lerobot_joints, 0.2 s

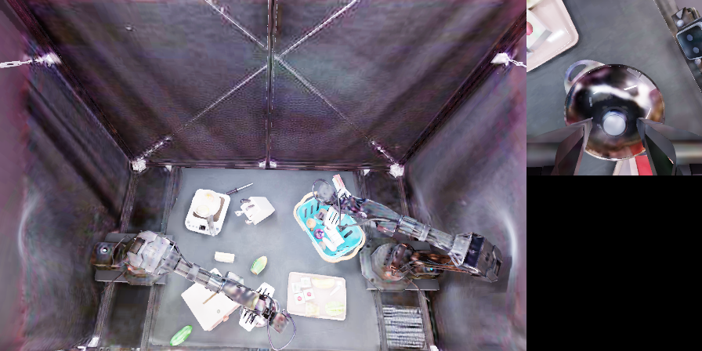R joints -31 -30 42 1 41 -1, 157 -189 202, 29 49 -82, -87 49 -1, 45. L joints -20 25 -4 -2 61 11, -175 21 86, -7 -12 -99, -85 52 0, 44. Camera -232 11 1256, 44 1 -90, 3 -100 0
{"right_j1.pos": -31.3, "right_j2.pos": -29.7, "right_j3.pos": 42.3, "right_j4.pos": 1.2, "right_j5.pos": 41.3, "right_j6.pos": -1.2, "right_grip.pos": 72, "left_j1.pos": -20.3, "left_j2.pos": 24.8, "left_j3.pos": -3.8, "left_j4.pos": -1.6, "left_j5.pos": 61.0, "left_j6.pos": 10.7, "left_grip.pos": 69}

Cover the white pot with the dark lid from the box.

{"right_j1.pos": -31.3, "right_j2.pos": -29.7, "right_j3.pos": 42.3, "right_j4.pos": 1.2, "right_j5.pos": 41.3, "right_j6.pos": -1.2, "right_grip.pos": 73, "left_j1.pos": -20.3, "left_j2.pos": 23.4, "left_j3.pos": -6.1, "left_j4.pos": -1.7, "left_j5.pos": 64.6, "left_j6.pos": 10.6, "left_grip.pos": 72}
